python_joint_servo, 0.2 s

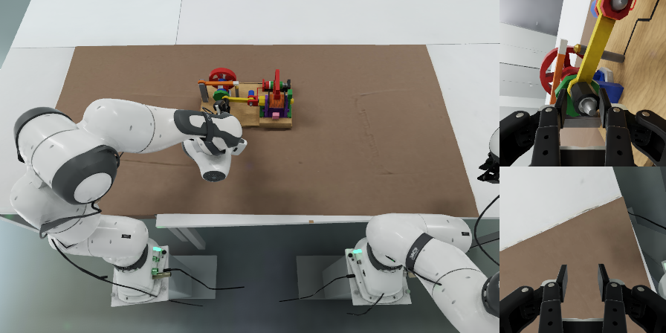R joints -3 -48 -47 -151 -36 110 90, 213 -716 143, 0 -2 -100, -91 41 -1, 38. L joints -11 4 -39 -144 127 126 -78, 509 112 106, 96 -3 -28, -28 -25 -93, 36. Camera -179 1 1049, 42 2 -91, 0 -100 -2
right.servo_j([-0.055, -0.838, -0.825, -2.631, -0.625, 1.913, 1.574])
right.gripper.move(0.038)
left.servo_j([-0.192, 0.062, -0.684, -2.517, 2.210, 2.207, -1.353])
left.gripper.move(0.036)

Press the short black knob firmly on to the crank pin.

left.servo_j([-0.173, 0.016, -0.677, -2.530, 2.222, 2.243, -1.641])
